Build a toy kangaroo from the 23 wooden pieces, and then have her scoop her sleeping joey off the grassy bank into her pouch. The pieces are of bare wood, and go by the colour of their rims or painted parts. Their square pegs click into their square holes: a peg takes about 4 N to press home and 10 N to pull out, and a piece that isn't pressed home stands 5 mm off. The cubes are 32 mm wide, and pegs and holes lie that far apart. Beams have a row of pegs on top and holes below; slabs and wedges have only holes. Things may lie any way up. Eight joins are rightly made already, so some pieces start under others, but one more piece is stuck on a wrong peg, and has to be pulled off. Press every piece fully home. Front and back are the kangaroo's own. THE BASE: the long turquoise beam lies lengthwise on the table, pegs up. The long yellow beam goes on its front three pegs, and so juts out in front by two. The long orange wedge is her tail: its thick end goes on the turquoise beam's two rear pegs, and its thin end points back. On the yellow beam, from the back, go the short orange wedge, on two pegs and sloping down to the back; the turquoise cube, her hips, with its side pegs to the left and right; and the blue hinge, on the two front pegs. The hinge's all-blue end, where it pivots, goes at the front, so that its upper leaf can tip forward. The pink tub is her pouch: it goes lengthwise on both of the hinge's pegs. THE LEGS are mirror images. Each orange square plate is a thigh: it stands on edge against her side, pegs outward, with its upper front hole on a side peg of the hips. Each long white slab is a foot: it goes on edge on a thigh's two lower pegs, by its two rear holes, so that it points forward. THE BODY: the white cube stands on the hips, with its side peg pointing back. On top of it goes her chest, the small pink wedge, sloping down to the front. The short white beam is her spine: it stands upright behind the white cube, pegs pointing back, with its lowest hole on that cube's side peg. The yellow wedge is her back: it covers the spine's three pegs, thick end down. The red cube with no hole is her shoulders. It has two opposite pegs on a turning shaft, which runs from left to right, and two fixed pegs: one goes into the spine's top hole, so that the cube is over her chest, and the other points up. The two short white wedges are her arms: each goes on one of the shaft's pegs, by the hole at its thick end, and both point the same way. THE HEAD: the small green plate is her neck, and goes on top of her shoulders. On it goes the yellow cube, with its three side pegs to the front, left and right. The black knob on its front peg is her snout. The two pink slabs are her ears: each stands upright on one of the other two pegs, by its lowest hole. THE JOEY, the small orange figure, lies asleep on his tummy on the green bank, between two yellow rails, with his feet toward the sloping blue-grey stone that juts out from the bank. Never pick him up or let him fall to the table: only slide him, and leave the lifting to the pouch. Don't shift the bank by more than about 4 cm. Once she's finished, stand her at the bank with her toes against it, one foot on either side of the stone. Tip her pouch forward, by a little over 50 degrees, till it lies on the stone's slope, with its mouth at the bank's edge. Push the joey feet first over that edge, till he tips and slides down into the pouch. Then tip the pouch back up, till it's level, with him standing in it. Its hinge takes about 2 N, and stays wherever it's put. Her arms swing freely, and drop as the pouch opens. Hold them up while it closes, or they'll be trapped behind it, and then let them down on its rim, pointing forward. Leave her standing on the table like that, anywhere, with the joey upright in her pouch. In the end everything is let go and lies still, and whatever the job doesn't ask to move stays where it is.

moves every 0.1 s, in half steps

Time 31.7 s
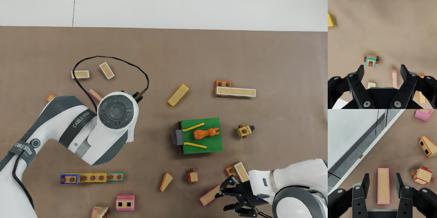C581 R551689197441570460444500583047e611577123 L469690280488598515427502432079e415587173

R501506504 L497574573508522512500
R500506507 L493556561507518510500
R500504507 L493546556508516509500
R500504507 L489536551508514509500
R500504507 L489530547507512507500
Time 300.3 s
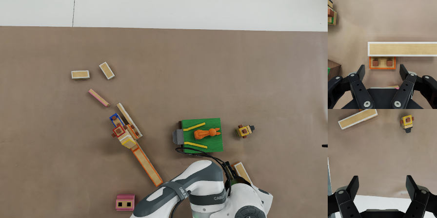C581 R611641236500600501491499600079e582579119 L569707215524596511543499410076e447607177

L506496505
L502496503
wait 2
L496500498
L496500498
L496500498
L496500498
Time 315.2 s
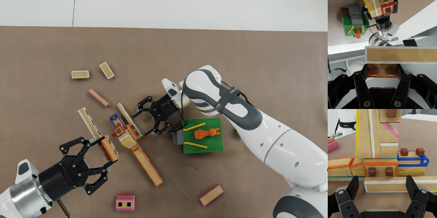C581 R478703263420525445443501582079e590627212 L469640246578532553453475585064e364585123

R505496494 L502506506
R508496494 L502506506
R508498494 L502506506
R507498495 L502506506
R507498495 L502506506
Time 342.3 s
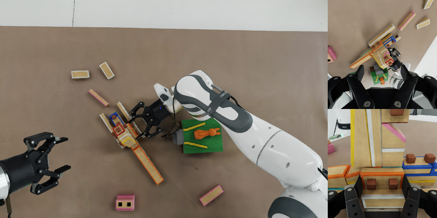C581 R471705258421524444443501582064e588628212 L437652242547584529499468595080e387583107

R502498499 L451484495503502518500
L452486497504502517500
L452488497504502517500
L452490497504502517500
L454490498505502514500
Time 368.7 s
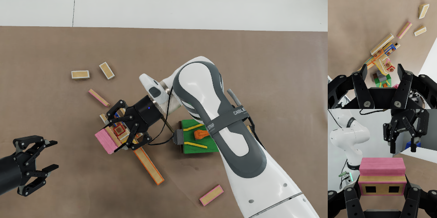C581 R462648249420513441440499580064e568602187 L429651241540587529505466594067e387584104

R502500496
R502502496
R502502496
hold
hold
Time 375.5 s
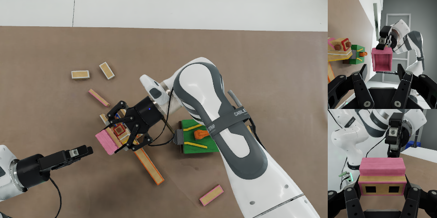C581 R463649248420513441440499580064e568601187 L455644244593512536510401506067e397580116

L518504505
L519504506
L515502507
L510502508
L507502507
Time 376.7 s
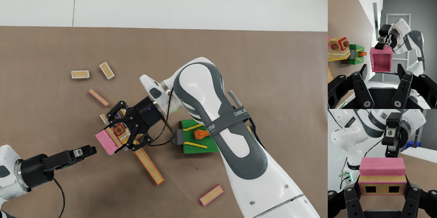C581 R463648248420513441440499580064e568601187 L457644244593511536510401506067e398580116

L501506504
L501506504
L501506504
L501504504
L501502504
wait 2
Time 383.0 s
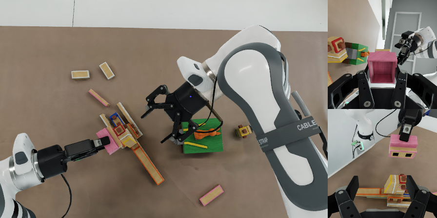C581 R494642256431548446438498578080e578592181 L466644249592524532520403515053e399578121

R556514490510508483500 L483416546477498538490
R536508489506506491500 L483434553475496542490
R524504488504506495500 L485454559475496542490
R513502491 L487476565474496543490
R509500492 L489492576471498542490
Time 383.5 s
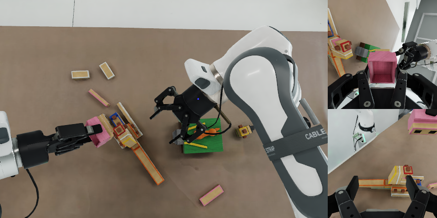C581 R499644256433553448438500579080e580590178 L462635255581553526545416531053e401578123

R509498492 L495510577470500541490
R510498493 L498522574469502539490
R510496490 L501544565469502539490
R507494493 L506562554470502538490
R504496495 L508576543471502535490
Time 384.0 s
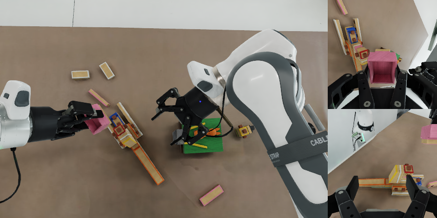C581 R500643255432554450440499580080e581588176 L459644264561578513566441546053e403577139

L511582534471502535490
L511560526478500525490
R498504504 L513560525478500525490
R498504504 L509564523478500528490
R498502504 L511550519482500523490
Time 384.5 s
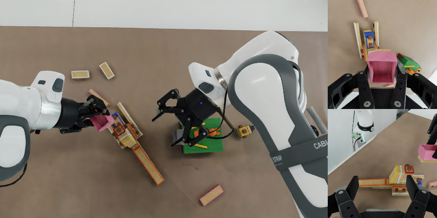C581 R500643254432554450440499580080e581588175 L458659266543590500576464553053e403578152

R499502506 L514558524482500523490
R499502506 L514566524479500526490
R499502506 L515554521482500523490
R499502506 L522560521482502523490
R499502506 L522564521480502524490
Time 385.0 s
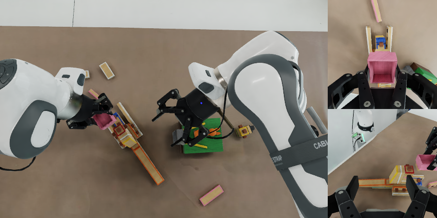C581 R500643254432554450440499580080e581588175 L456672267527596489581484557053e403581164

R499502506 L523552518484500519490
R499502506 L527550518486500515490
R499502506 L526544513490500510490
R499502506 L524538510491500508490
R498502504 L523524508493500505490
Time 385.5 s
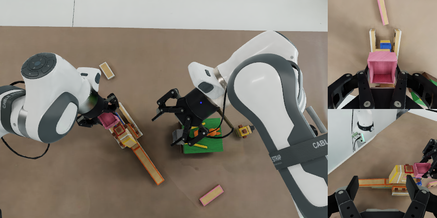C581 R500643255432554450440499580080e581588176 L457683268517597481582497558053e404585174

L523518506
L523514506
L522512504
L522514504
R503498498 L522510504
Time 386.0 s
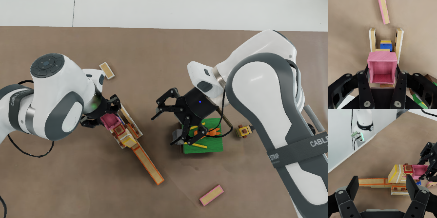C581 R500644255432554450440499580080e581588176 L457687268516596479582499558053e405587176

R503498498 L522512504
R503498498 L522514504
R502498496 L522514504
R502498496 L522512504
R502498496 L521512502
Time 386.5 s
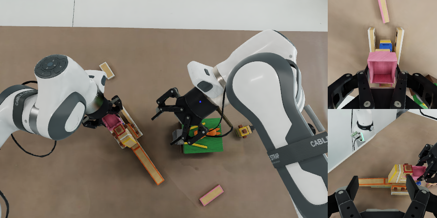C581 R500644255432554450440499580080e581588176 L458688267516596478582500558053e405587177

R502498496 L519508504
L518506505
L516504506
L516504506
L516504506
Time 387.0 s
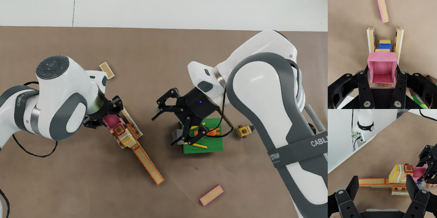C581 R500643255432554450440499580080e581588176 L459689267516596478582499558053e405587177

L515504504
L511502502
L506500501
hold
hold
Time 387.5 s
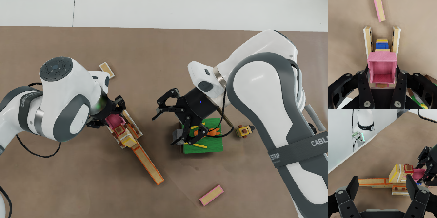C581 R500643255432554450440499580080e581588176 L461689268516597480582498558053e405587177

hold
L499500498501500502490
L501502497499502503490
L502504496
L502504496
L502504496
L502502496
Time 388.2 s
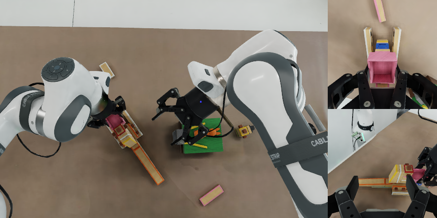C581 R500643255432554450440499580080e581588176 L461690267515597480582499557053e406587177

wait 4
L501502497
L499504498
L499504498
L500504500
L500506500
L501506502
L501510502
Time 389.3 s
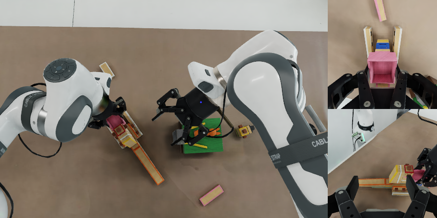C581 R500643255432554450440499580080e581588176 L461691267515597479582500557053e406587178

L501512502
L501510502
L501508502
L501504502
hold
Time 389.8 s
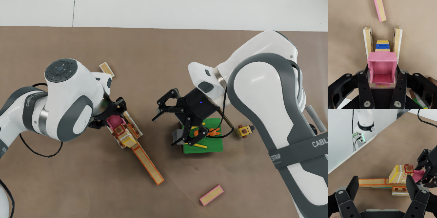C581 R500643255432554450440499580080e581588176 L461692267515597479582500557053e406588178

hold
L500508500
L500512500
L499518498
L498526497497498499490
L498532497
L498538497
L498544494
L498548494
L497550492494500499490
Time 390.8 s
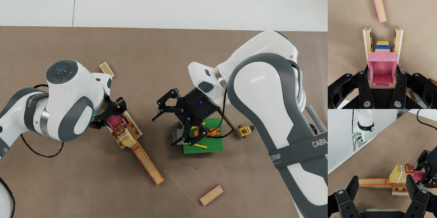C581 R500643255432554450440499580080e581588176 L460693267515597479582499557053e406588179

L497554492493500500490
L498556490493500500490
L498558490493500500490
L498558490493500500490
L498558490493500500490
L499548491
L499538491496500501490
L500526493
L501514494497500499490
L502504496
L502494496500500500490
L502496496
L502496496
L501496497
L501496497
L501496497
L501496497
L501496497
L501496497
L502488496
L501480494
L501480494500500500516
L501480494500500500516
L499480496500500500516
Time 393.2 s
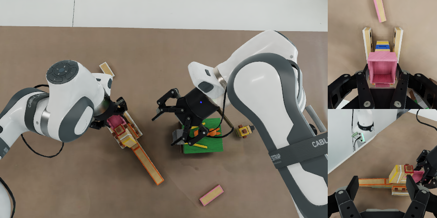C581 R500643255432554450440499580080e581588176 L461693267515597479582500557063e406588178

L499480496500500500511
L496480498
L496482498
L495484496
L498490494
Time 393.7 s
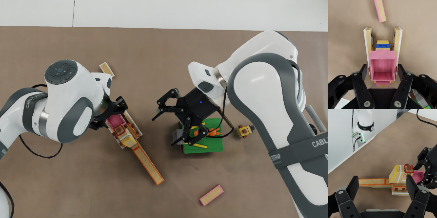C581 R500643255432554450440499580080e581588176 L460691267514597480582500557068e406587177

L501494494
L503500498
L503502498
L504498502
L501494504
L499474513
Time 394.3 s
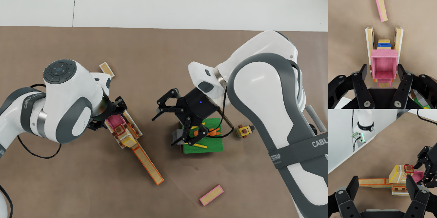C581 R500643255432554450440499580080e581588176 L460690267514597480582500557068e406587177

L495458518
L492440537503500501500
L487430555506500501500
L482442576511502505495
L478460591514502510495
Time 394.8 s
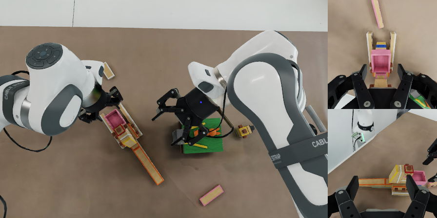C581 R500643255432554450440499580080e581588176 L458678274514598483581498558066e406587177

L478482591515504511495
L479508600517504515500
L479528607519504516500
L481538613520502518500
L483546619523502516500
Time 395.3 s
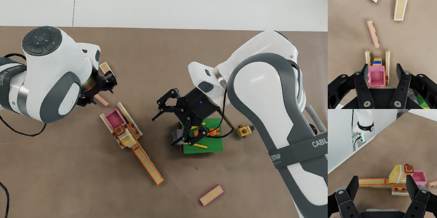C581 R500643255432554450440499580080e581588176 L453676288506600494583499556063e407590182

L484552621524502517500
L481556620526502516500
L482564615524502517500
L483570609523502516500
L483574602523502516500
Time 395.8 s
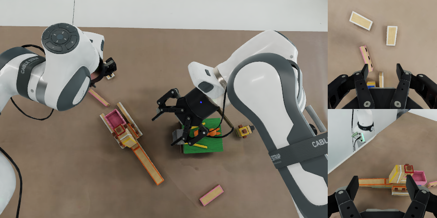C581 R500643255432554450440499580080e581588176 L449685304496600507583499556063e409597190

L486582595522502514500
L486586585519504514500
L489584576517504510500
L491570565513502508500
L493560556512502506500
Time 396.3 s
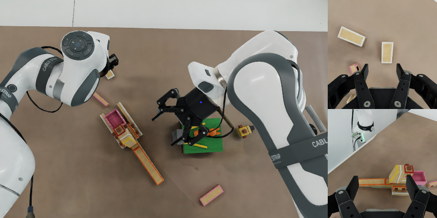C581 R500643255432554450440499580080e581588176 L447697315491598516584499555063e412603196

L493552549510502508500
L493546546510502508500
L494544541509502506500
L496540539508502504500
L495538538508502504500
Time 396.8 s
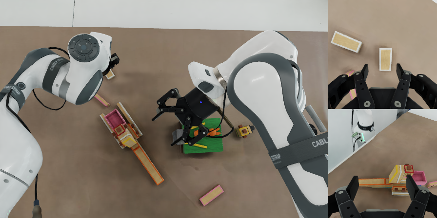C581 R500643255432554450440499580080e581588176 L446702318489598518584499555063e413606199

L495534535508502504500
L496534532508502504500
L497536531508502504500
L496536529505502504500
L497532527505500504500
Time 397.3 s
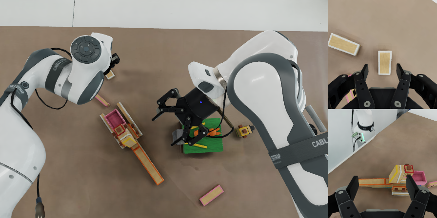C581 R500643255432554450440499580080e581588176 L446705320488597520584499555063e413608200

L497526527505500504500
L497522527505502504500
L497520524505502504500
L497520524505502504500
L498520521
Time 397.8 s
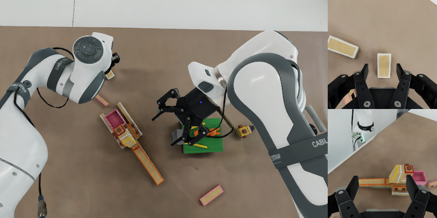C581 R500643255432554450440499580080e581588176 L445706321487597521584500554063e414609201

L500516514
L500508507
hold
L499494498
L499494498
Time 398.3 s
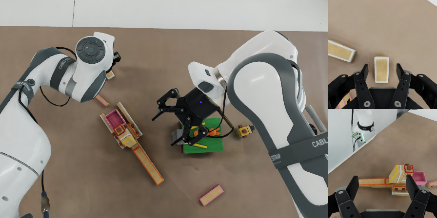C581 R500643255432554450440499580080e581588176 L445708323487597522584499554063e414611202

L498496497
L498498494
L498498494
L498498494
L498498494
L498498494
L498498494
L498498494
L498498494
L498498494
L498498494
L498498494
L498498494
L498498494
L498498494
L498500494
L499500496
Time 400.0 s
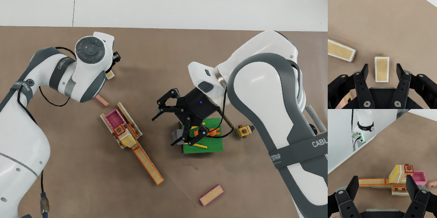C581 R500643255432554450440499580080e581588176 L445708323487597522584499554063e414611202

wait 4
L499506503
L498512504
L496516505
L497520507
L498524511
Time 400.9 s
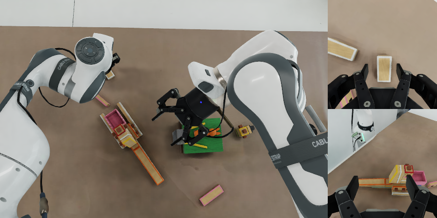C581 R500643255432554450440499580080e581588176 L444709322486597521584500554063e414610202

L500524514
L501524516
L503524518
L504522519
L505520521
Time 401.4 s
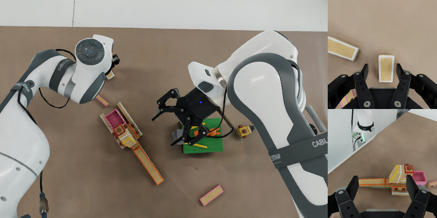C581 R500643255432554450440499580080e581588176 L444710321486597520584501554063e413611202

L506520523
L506518523
L506518523
L505516521
L503510518
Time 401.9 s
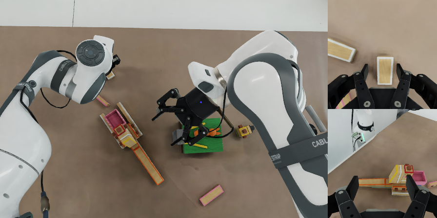C581 R500643255432554450440499580080e581588176 L444713322487597521584500554063e413612203

L501502516
L504496512
L503494508
L502496503
hold
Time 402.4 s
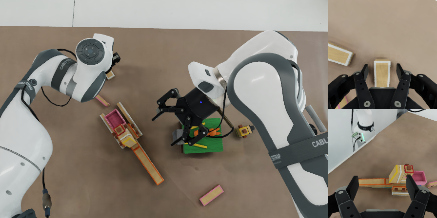C581 R500643255432554450440499580080e581588176 L444713325487597523584498554063e414613204

L501500494
L499500496
L498500494
L497500495
L498500497
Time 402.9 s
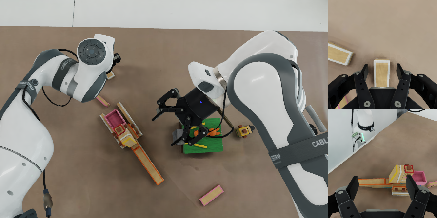C581 R500643255432554450440499580080e581588176 L445713324487597522584499554063e414613204

hold
hold
L501498497499500498460
L502498499499500498460
L502498499499500498460
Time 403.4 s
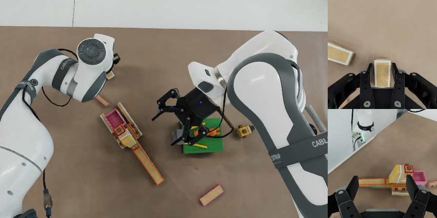C581 R500643255432554450440499580080e581588176 L444713324486597522584499554039e414613204

L502500499499500498460
L502500499501500497468
L502500499501500497468
L502500499501500497468
hold
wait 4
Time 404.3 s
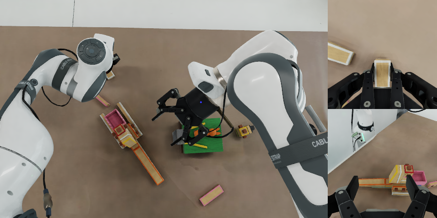C581 R500643255432554450440499580080e581588176 L444713324487597522584499554032e414613204

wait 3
L498502497
L499502496
L499502496
L499500496
L499500496
L499500496
L499500496
L499500496
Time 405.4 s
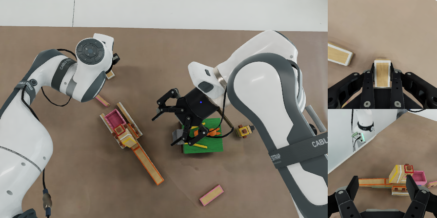C581 R500643255432554450440499580080e581588176 L444713325487597522584498554032e414613204

L499500496
L499500496
L499500496
L499500496
hold
hold
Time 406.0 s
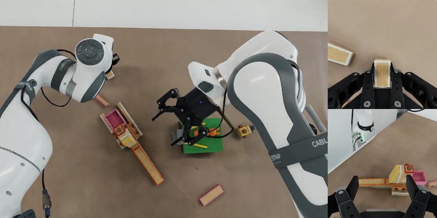C581 R500643255432554450440499580080e581588176 L444713324488597522584498554032e414613204

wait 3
R509494499501500497500 L500494500
R518490497504500495500 L500486500
R545476491508502487500 L507470493
R570464485511502478500 L514452488498498501490
R570466481511502478500 L512454489
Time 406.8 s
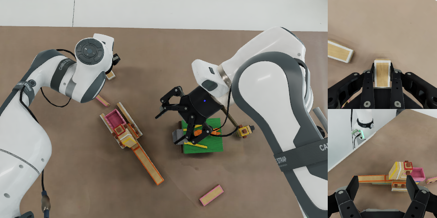C581 R503641256434558452441499581080e582587175 L446710323488597522584498554032e414611203

R580460471513502474500 L526446477499494503490
R590460464516502470500 L538444467501490502490
R587470464514502468500 L543450463501488502490
R586478460514504468500 L553454454501482502490
R585486458516504467500 L557458446499478503490
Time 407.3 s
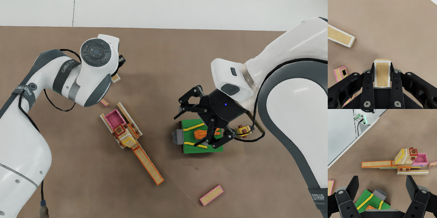C581 R516634255443571459442501581080e587583168 L453703317488597520581498558032e416607198

R585494461517504469500 L562462442501476504490
R583500462519504467500 L565468440502474503490
R584502463519506467500 L565474440502472503490
R584504463520506466500 L562478442503470505490
R584504463522506468500 L562482442503470505490
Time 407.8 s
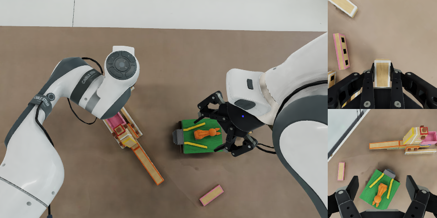C581 R529633253458585468445504583080e593579160 L467699305485597517573499569032e421603193

R583504462522504468500 L563484444503470505490
R581502463523504470500 L563486444505468504490
R583504462523504470500 L564490446505470504490
R583506462523504470500 L564494446505470504490
R583508462523504470500 L563498447505472504490
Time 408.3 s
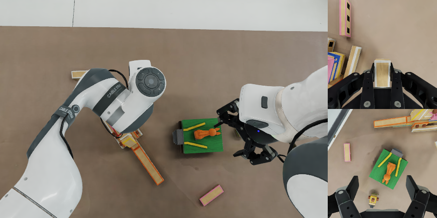C581 R542633250473594479448504585080e599576151 L481700292482597514560500580032e426602189

R590516462524504468500 L563506447505472504490
R595522461524504468500 L564512448504474502490
R593526462524504471500 L559516455504476502490
R589528463522504475500 L549522466505480504490
R583528465520502479500 L538526478505484504490
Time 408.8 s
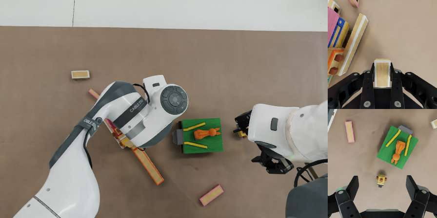C581 R555636247489599490452504588080e606575142 L492703281480597512550500586032e431602186

R575528468518502480500 L532526490505486504490
R565524472517500483500 L526526499505488504490
R558520475514500485500 L522526507504490502490
R550516477514500488500 L518528512504492502490
R545512481512498489500 L517526515506494501490
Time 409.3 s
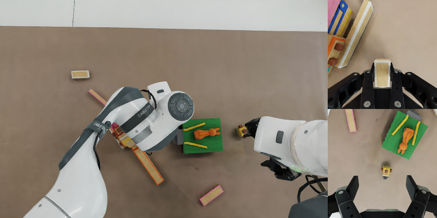C581 R562640245496600495453503588080e610575136 L494708277479597510547501588032e433603186

R540510484512498489500 L517522517506494501490
R533506484512498492500 L518520519507494500490
R529504485510498493500 L518520522507494500490
R527502486510498493500 L518520522507496500490
R527500486510498493500 L518518522507496500490
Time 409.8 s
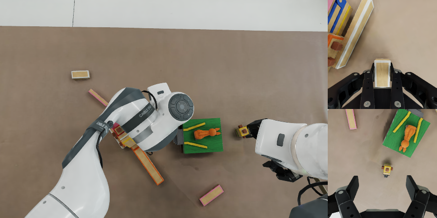C581 R564641244497600496453502588080e611576135 L494710277478597509547502588032e434604187

R525500487510498493500 L518516522507496500490
R525500487508498494500 L518512522508496502490
R521500485507498495500 L518508522508496502490
R515500487 L516506523508496502490
R509502492 L517506525509496499490
